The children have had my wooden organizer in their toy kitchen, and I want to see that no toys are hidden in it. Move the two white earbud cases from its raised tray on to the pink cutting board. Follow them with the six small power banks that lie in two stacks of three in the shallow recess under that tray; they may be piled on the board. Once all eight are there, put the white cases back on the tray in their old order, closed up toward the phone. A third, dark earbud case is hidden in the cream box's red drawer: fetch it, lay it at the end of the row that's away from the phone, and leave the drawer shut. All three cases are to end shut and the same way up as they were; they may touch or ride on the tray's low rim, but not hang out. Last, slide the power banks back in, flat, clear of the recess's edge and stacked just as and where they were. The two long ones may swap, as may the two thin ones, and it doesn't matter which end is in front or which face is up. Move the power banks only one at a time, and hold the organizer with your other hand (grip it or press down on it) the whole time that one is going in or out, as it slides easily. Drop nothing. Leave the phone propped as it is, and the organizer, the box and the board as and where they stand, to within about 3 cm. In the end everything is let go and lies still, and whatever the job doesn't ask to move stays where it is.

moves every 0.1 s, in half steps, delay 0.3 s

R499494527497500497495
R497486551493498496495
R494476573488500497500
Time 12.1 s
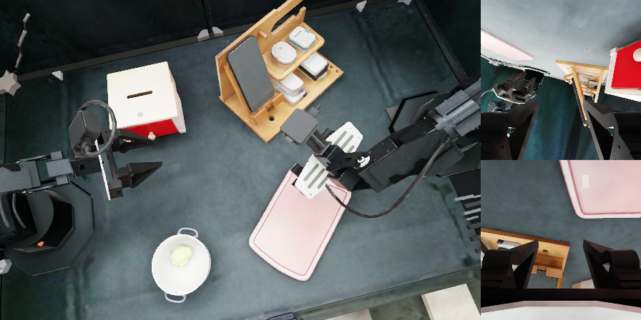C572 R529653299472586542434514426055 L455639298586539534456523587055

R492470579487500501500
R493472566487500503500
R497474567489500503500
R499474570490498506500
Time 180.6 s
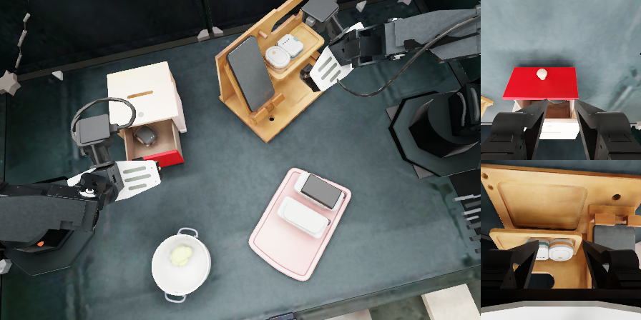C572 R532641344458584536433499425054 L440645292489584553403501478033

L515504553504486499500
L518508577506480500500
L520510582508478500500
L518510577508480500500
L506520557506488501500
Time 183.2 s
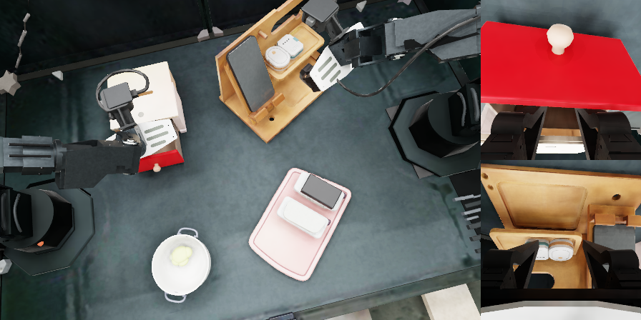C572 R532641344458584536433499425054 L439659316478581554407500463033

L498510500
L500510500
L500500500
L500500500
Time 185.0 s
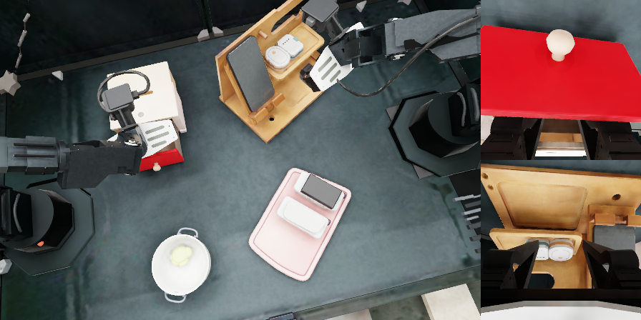C572 R532641344458584536433499425054 L439660317479581555407500463034

L510502501492534498500
L511502499490532498500
L509504496490530498500
L505504497492522498500
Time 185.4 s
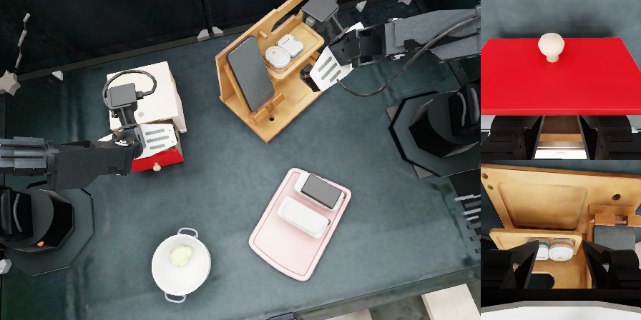C572 R532641344458584536433499425054 L441660317489583555402500480034

L502504499494516499500
L501506496496510501500
L501506496496506501500
L501506496
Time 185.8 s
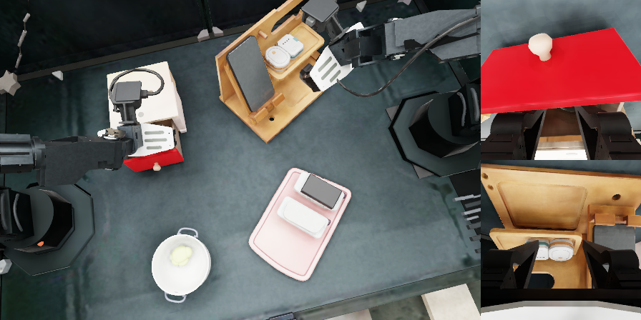C572 R532641344458584536433499425054 L443660317499585552400501497034

L500504500498504501500
hold
hold
L506484493501500496500
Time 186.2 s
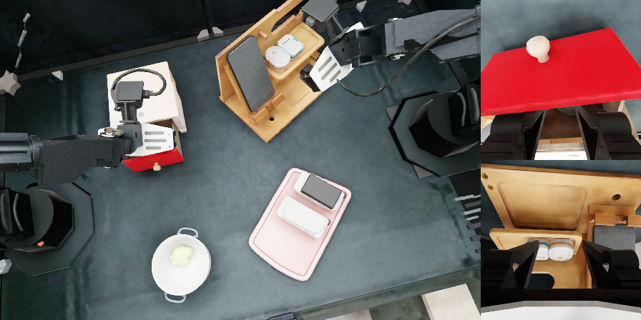C572 R532641344458584536433499425054 L443660316500587550400500500034

L513462489501500494500
L511452480
L513450474
L510450469
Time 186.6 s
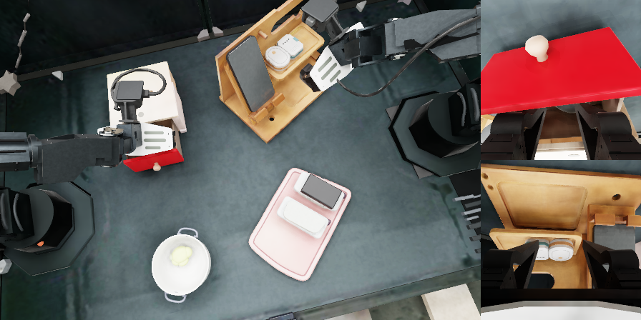C572 R532641344458584536433499425054 L443659316500587550400500500034

L508450467
L505456450502494499500
L504462437504484499500
L505474448504488499500
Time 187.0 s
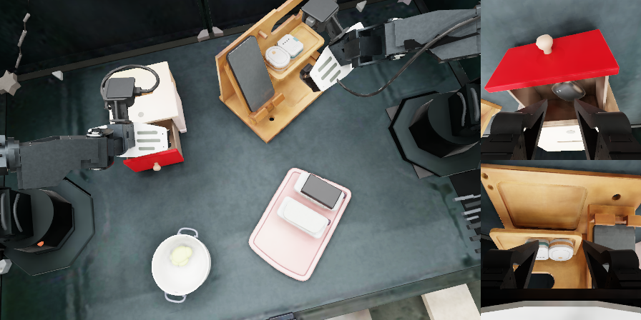C572 R532641344458584536433499425054 L443652312501587550400501499034

L501486455504488501500
L498490460504486501500
L498494458504488501500
L499496463503492503500
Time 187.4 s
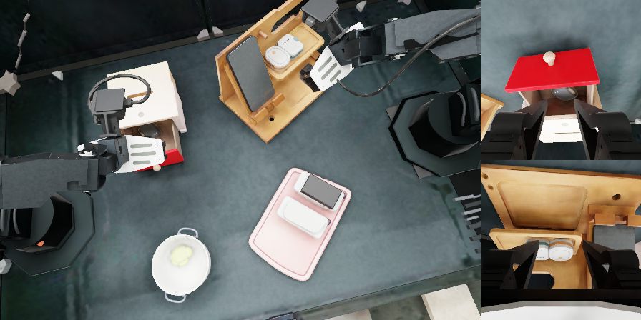C572 R532641344458584536433499425054 L442647303497586551400501491034

L500496469503494503500
L502496478
L504496483502496500500
L504496483500496498500
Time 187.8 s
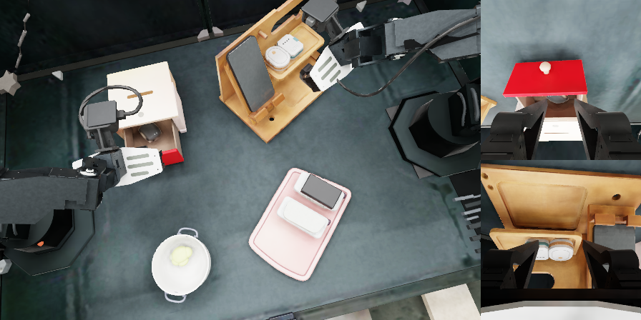C572 R532641344458584536433499425054 L441646297491585552401500483034

L505494481502496499500
L505494479502496499500
L505494479502496500500
L506496485
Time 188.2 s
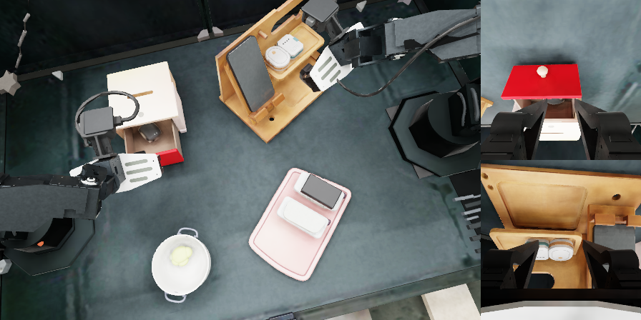C572 R532641344458584536433499425054 L440646295489584552402500479034

L506496491
L508496494
L508498494
L508498494
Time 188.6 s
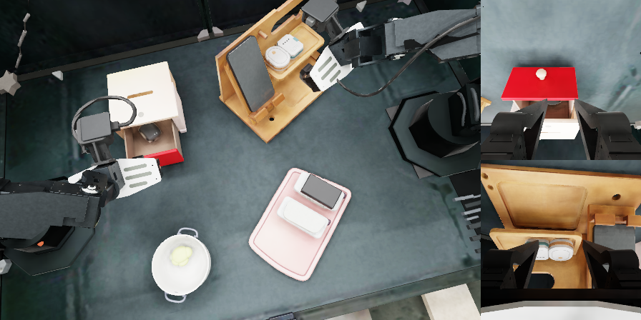C572 R532641344458584536433499425054 L440645293487584553403500477034

L507498496
L505498495
L502498499
hold
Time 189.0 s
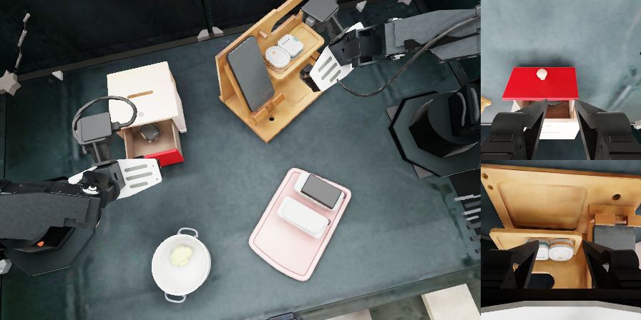C572 R532641344458584536433499425054 L440645292487584553403500477034

hold
hold
L498506522510500502475
L495514544517500506475
L497516567526500511486
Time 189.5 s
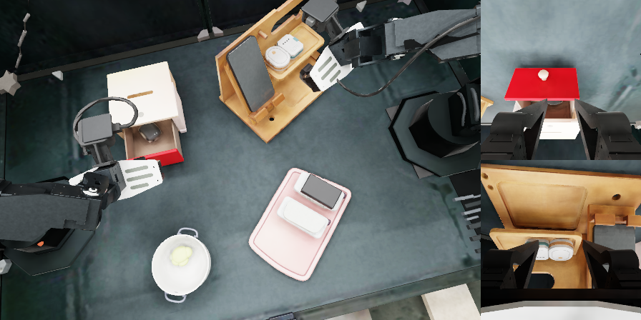C572 R532641344458584536433499425054 L441645292488584553403500477034

L498518582532498512500
L496514565525498508500
L491520558517500506500
L488528557513500505500
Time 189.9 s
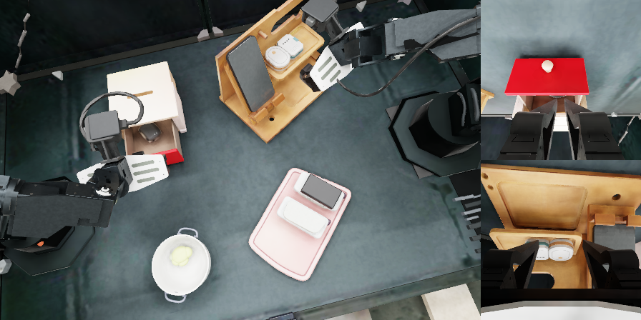C572 R532641344458584536433499425054 L442646299486577562403500478009

L485524542507498506500
L483526535
L482528530
L483524525
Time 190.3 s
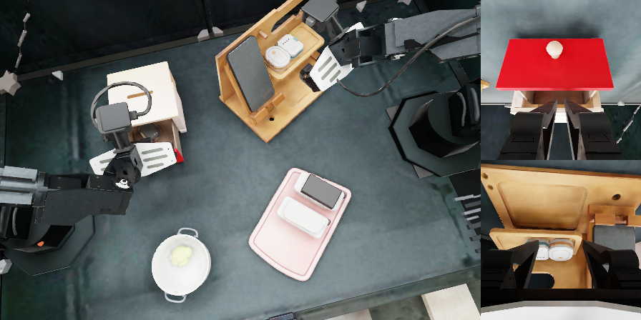C572 R532641344458584536433499425054 L443649309484569570403501478009

L488520524500498500500
L492518525
L489518526
L487514517
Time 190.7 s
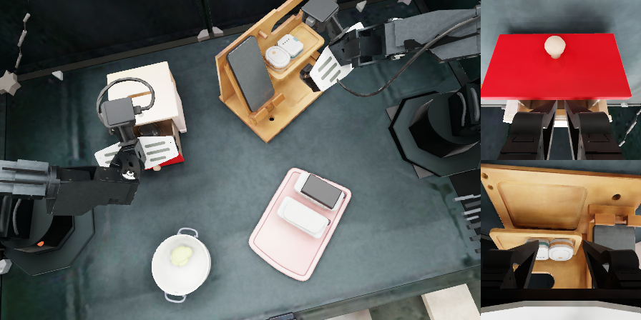C572 R532641344458584536433499425054 L442652313484569571403500477009

L486514515
L486514515
L483516516
L481516516
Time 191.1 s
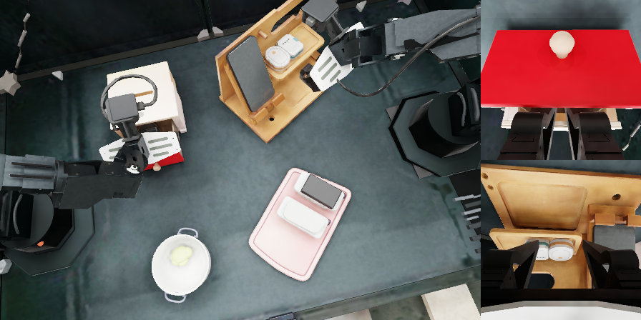C572 R532641344458584536433499425054 L443655316485569571403501478009

L484516514
L483512510
L484508506
L484506504
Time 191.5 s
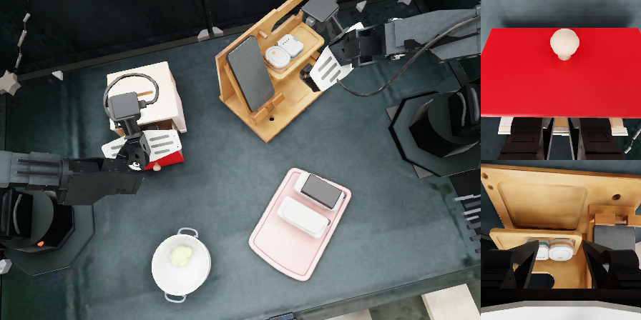C572 R532641344458584536433499425054 L443656318485568571403501478009

L484506504
L484504504
L484504504
L489502501
L491502502
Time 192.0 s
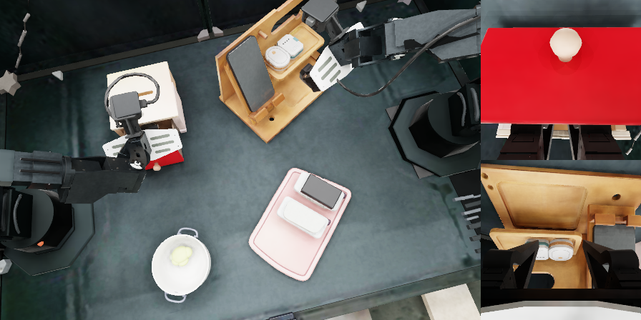C572 R532641344458584536433499425054 L443657319484568571403501478009

hold
hold
hold
L502496500
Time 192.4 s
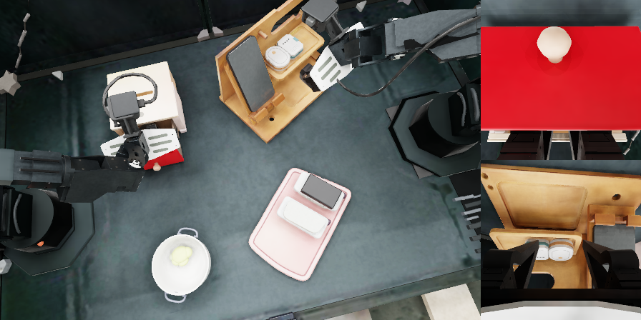C572 R532641344458584536433499425054 L441658319483568571403500477009

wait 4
L500502500
L500506500
L500510500
L500512500
L498514500
L498514500500502500500
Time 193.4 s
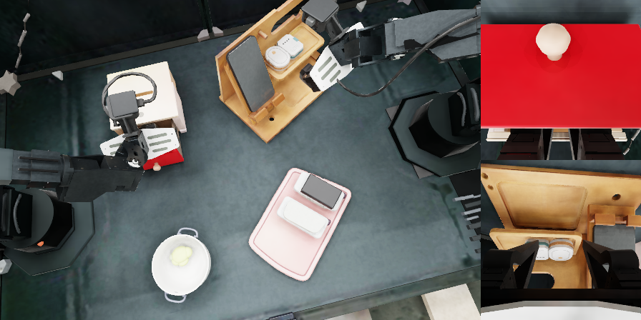C572 R532641344458584536433499425054 L441658320483568571403500477009

L500514500
L500514500
L500500500
L500500500500500500500
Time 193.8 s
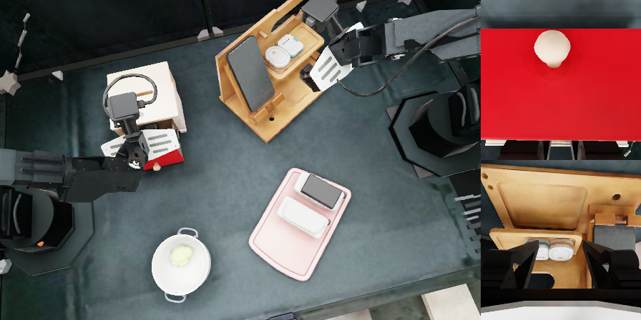C572 R532641344458584536433499425054 L441659320484568572403501477009

hold
hold
hold
hold
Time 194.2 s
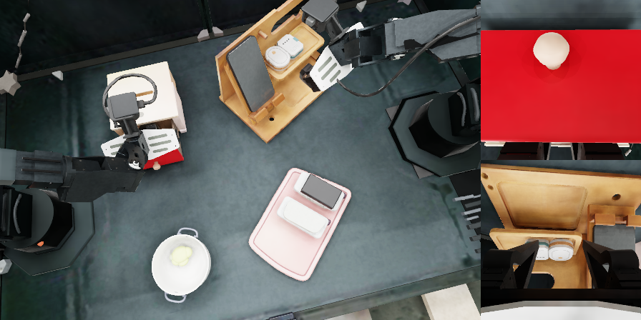C572 R532641344458584536433499425054 L441659320484568572403501478009

hold
L500506500
L500508500
L500510500
L499510496494500500500
L501510490487500501500
L503508486484500498500
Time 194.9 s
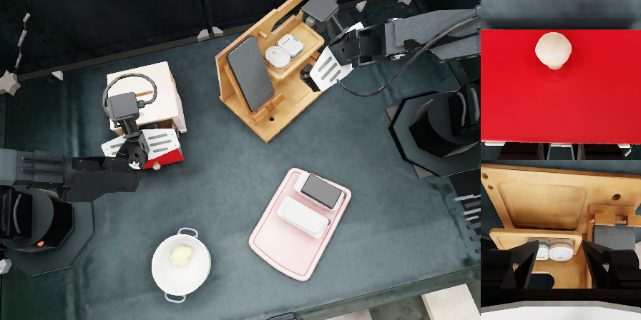C572 R532641344458584536433499425054 L441659320485567572403502478009

L506508485482498497500
L506506485484498498500
L503506486486498498500
L505504489488498499500
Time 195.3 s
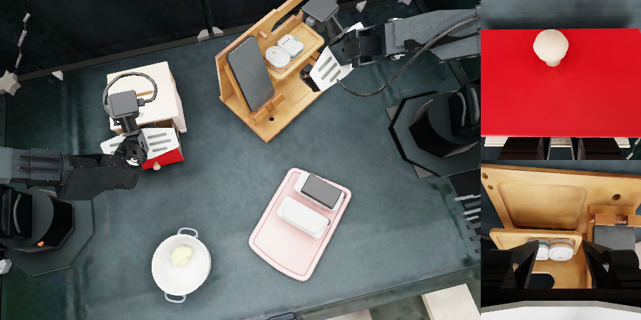C572 R532641344458584536433499425054 L441659320485571569402501478009

L505504489490498498500
L506504493492500498500
L505504495494500499500
L505504495
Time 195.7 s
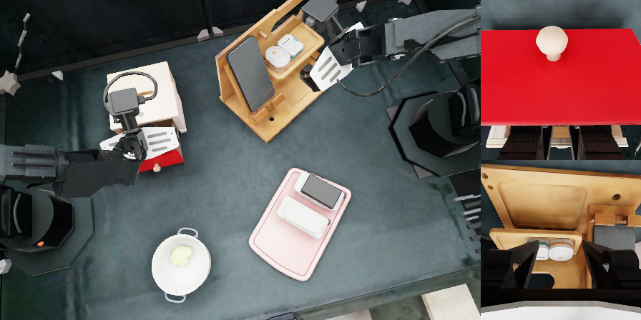C572 R532641344458584536433499425054 L441659318485575564403500477009

L505502495
L505502495
L505502497
L505502497
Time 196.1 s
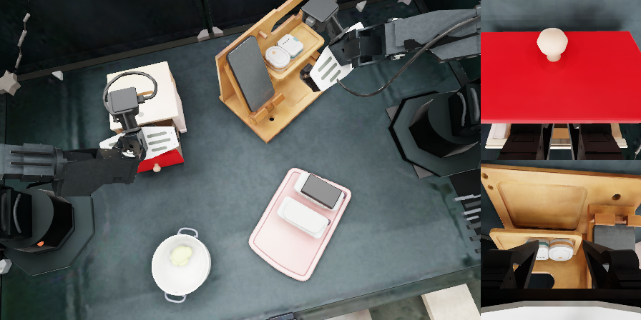C572 R532641344458584536433499425054 L441659318485576563403500477009

L505502497
L500500500
hold
hold
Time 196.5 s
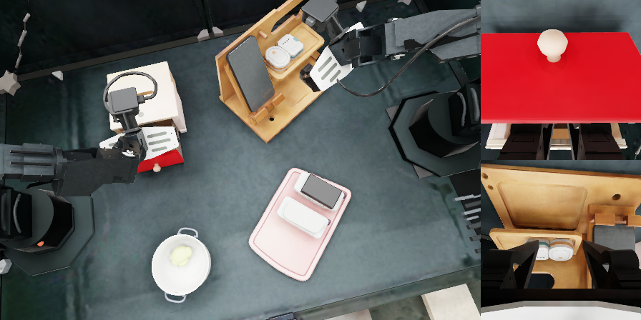C572 R532641344458584536433499425054 L441659317485577562403500477009

hold
hold
hold
hold
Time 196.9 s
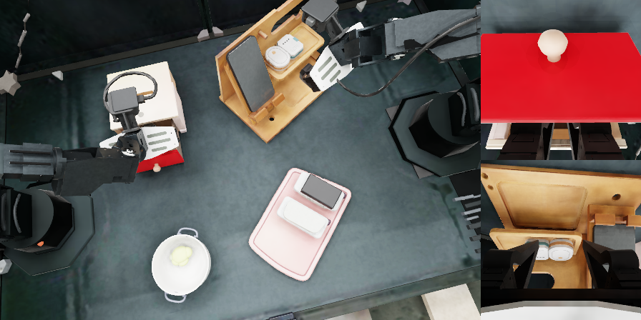C572 R532641344458584536433499425054 L441659317485577562403500477009

hold
hold
L500500500
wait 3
L501502494502500500500
L504504491
L505504489504500501500
L505506487
L505504489
L502504492
L501504494
L501504494
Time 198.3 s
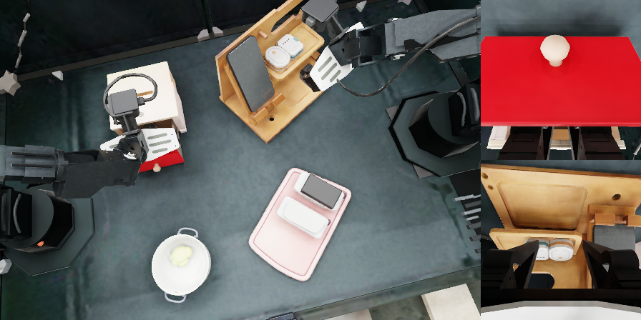C572 R532641344458584536433499425054 L442660317485576563403500476009

L501504496
L501506496
L500500500
hold
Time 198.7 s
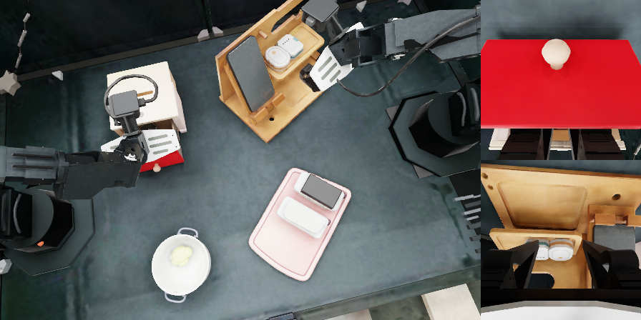C572 R532641344458584536433499425054 L442660316485576563403500477009

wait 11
L500500500490502498500
L500502498481504495500
L502502499471506493500
L502500500467508492500
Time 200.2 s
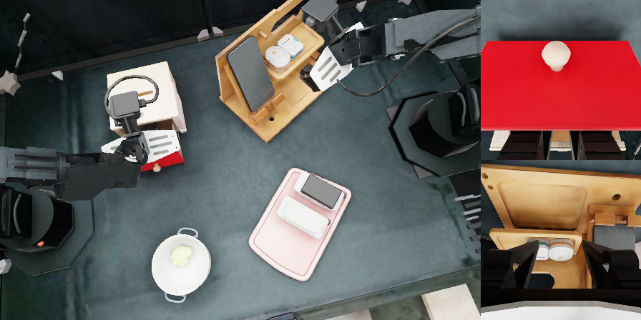C572 R532641344458584536433499425054 L442660316485576563403500477009

L504498501467514492500
L508498500471518493500
L510498501475522494500
L513498499477522494500
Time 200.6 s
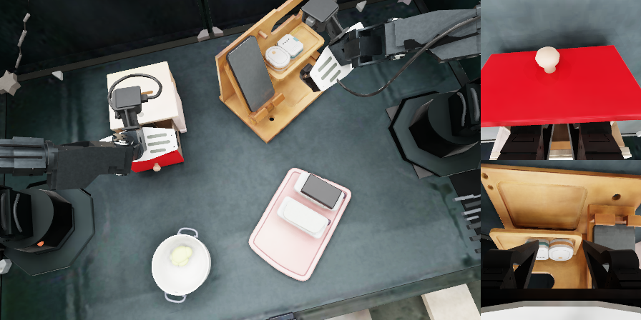C572 R532641344458584536433499425054 L442661314490587549401497485009

L513496499481518493500
L513494499487512495500
L508494500493508496500
L510494502495506497500
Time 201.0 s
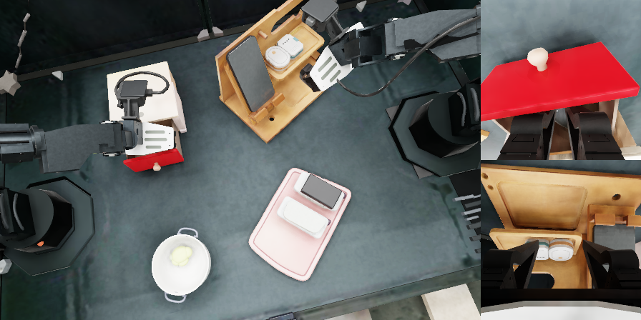C572 R532641344458584536433499425054 L443662313498593536400497501009

L507494504
L507494506
L506496508
L506496508
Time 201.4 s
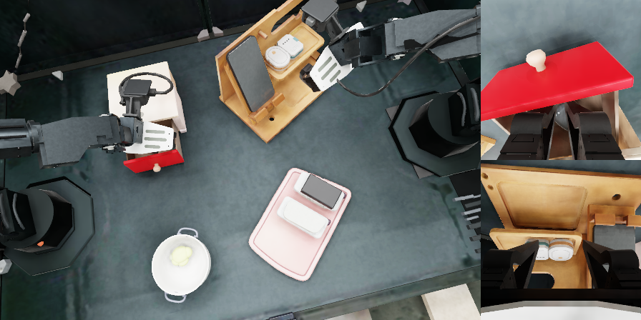C572 R532641344458584536433499425054 L443662312500595530400498506009

L505498505
L505500505
L505500505
L505500505
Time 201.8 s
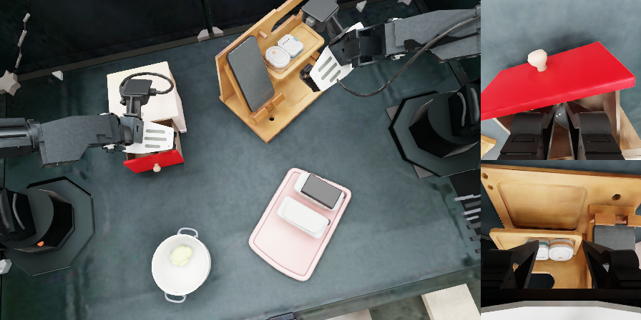C572 R532641344458584536433499425054 L444662312501595530400499506009

L500500500
hold
hold
hold
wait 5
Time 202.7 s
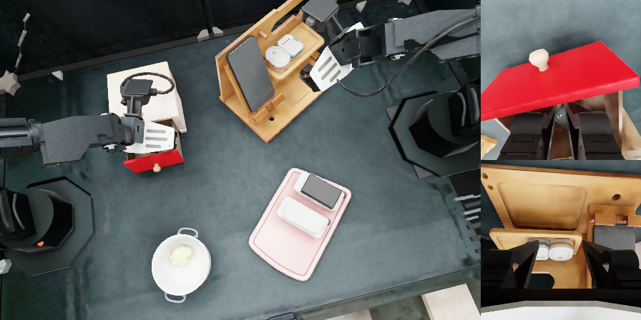C572 R532641344458584536433499425054 L444663312501595530400499507009

hold
hold
L507474498
L512450495501500496500
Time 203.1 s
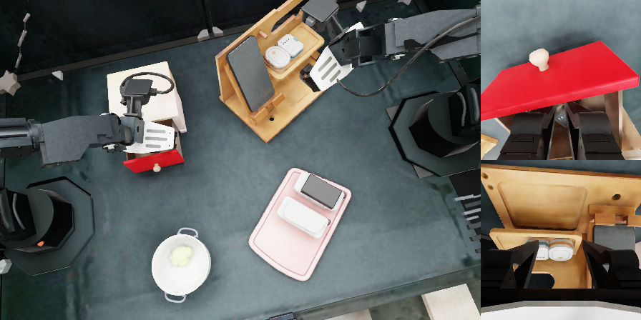C572 R532641344458584536433499425054 L444662312501595530400499507009

L513434489
L512430485
L508430477
L506428475
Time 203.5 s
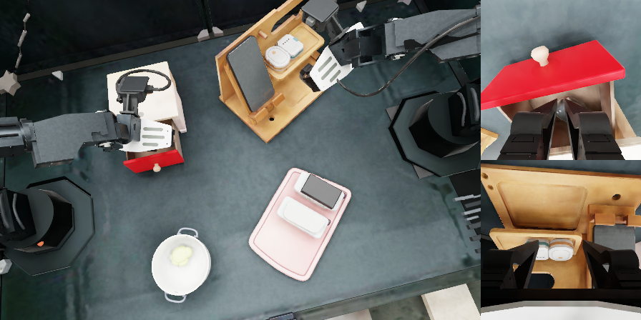C572 R532641344458584536433499425054 L444658312501595530400500505009

L501448465508494500535
L492470457516484504535
L493486453521480505523
L491496454523480508505
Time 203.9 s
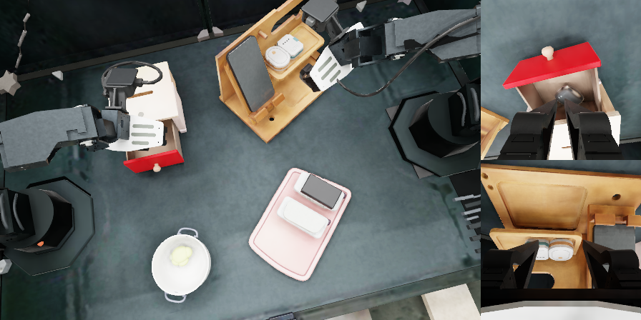C572 R532641344458584536433499425054 L443647307502595531400501504015

L493500469517488506500
L494500476515490506500
L493500478513490505500
L493500478513490505500
